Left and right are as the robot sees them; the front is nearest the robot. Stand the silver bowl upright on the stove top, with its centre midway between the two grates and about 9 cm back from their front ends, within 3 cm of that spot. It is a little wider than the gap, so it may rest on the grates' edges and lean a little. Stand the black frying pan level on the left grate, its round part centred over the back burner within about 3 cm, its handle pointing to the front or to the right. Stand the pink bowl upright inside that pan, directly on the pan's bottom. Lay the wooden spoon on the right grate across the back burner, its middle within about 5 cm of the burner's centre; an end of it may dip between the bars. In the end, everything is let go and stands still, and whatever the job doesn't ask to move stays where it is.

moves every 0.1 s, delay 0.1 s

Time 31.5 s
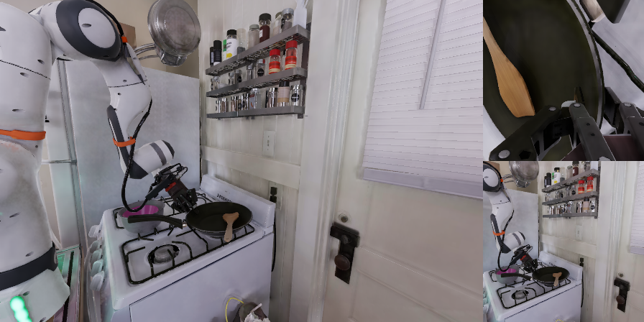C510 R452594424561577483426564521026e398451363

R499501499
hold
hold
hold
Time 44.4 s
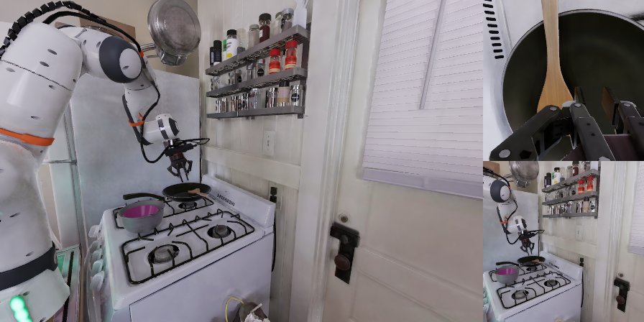C510 R426574481528596497415523452026e404459374

R519501505493496510500
R515500505493496509500
R514498504493497508500
R514497504494497508500
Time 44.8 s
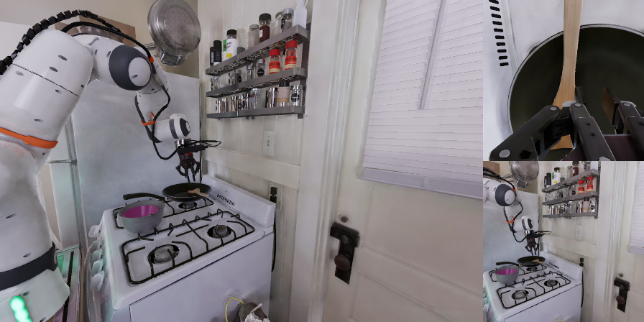C510 R434575481520598492416513447025e410463376

R509497504496498506500
R507498504496499506500
R505498503496499505500
R505497502496499505500
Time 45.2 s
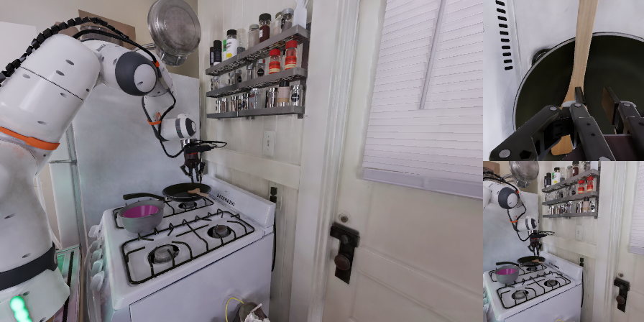C510 R438575481516598490417507444025e413465377

R506497502496499505500
R507497502496499505500
R506497502497500505500
R503497502498500504500
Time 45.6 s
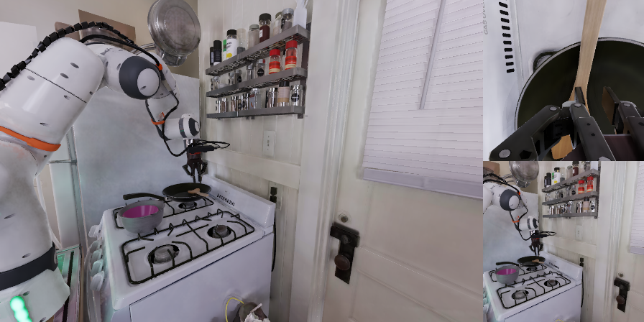C510 R441575481513598487419503442025e415467378

R500497502498501504500
R498497501498501503500
R497496501498501502500
R497496501
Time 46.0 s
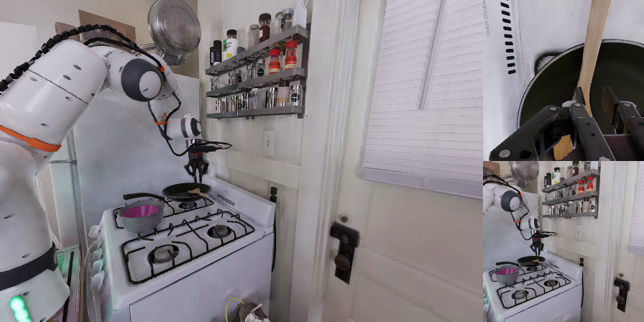C510 R442575481512598487418502442025e416468378

R498497502
R499498501
hold
hold
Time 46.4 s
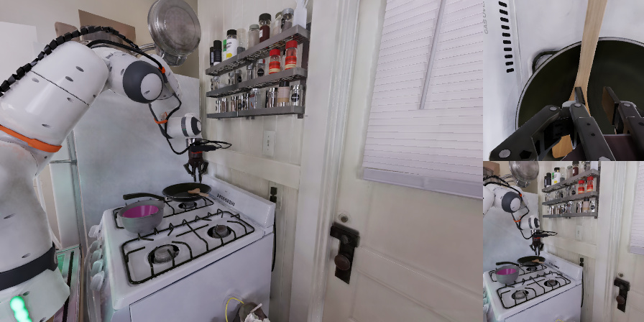C510 R441574481510598485418500443025e416469379

hold
hold
hold
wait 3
R501510499500503500520
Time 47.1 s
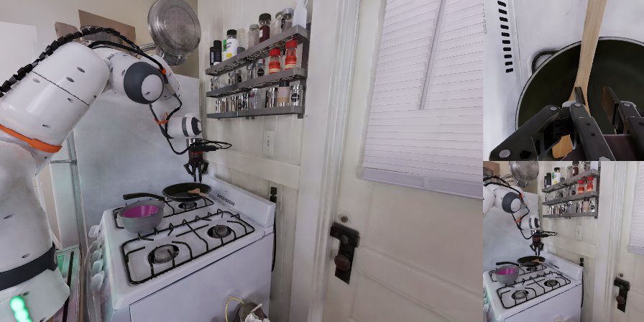C510 R441574482510598485418500443025e417469379

R502520499500506500520
R502531498500510500517
R503536499501512500509
R503533501501511499500
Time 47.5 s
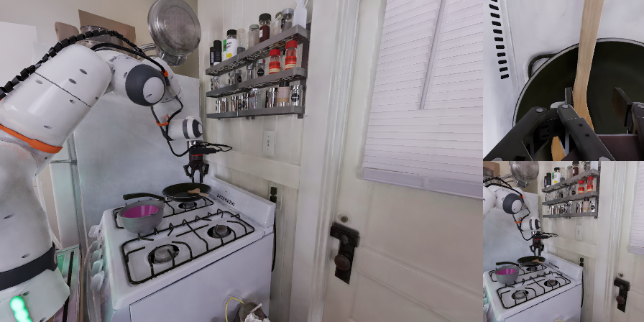C510 R441580480507598483415498448046e418471380

R502530503502507498500
R502524503502505497500
R503520504502503497500
R504516503502502496500
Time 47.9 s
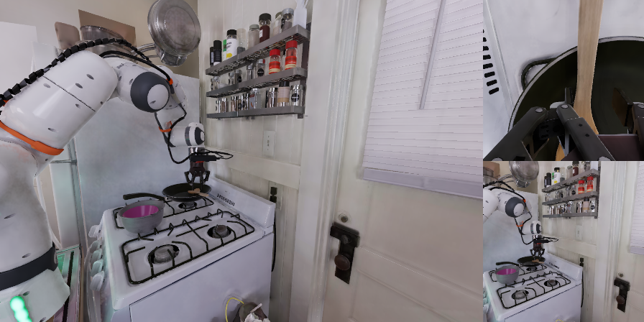C510 R441587480505598483412496453046e420474382

R504514503502501496500
R505513502502501496500
R505513502502501496500
R505514501502500495500
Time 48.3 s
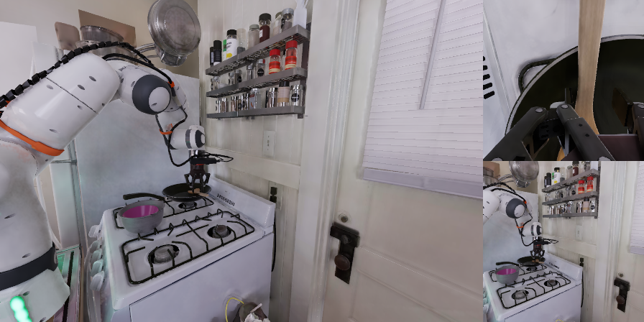C510 R441590479504598482411495454046e421475382

R505514501502500495500
R504512501502500495500
R504509502502500495500
R505506502502500495500
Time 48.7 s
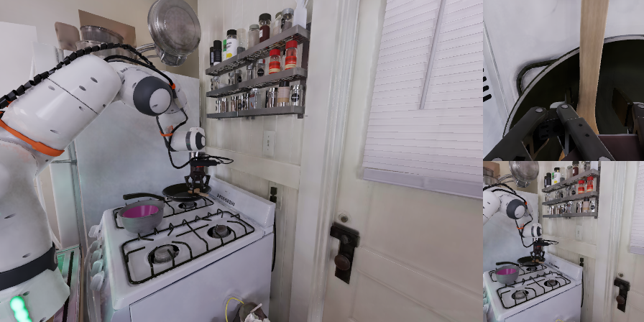C510 R441592479503598483411495454046e421476383

R505505502502500495500
R505504502502500495500
R505504502502500495500
R504504501501500496500
